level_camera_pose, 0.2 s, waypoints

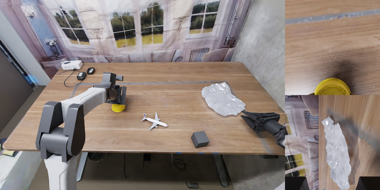R 496 570 396, -16 31 94, 8 95 -30, 22. L -158 609 520, 9 75 65, 99 1 -14, 61. Camera 645, -1 73 69, 100 2 0
R624642349484531594508595470022 L461652380509575565599501486061

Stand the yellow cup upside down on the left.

R624642349484531594508595469023 L461653380509576564599500486074
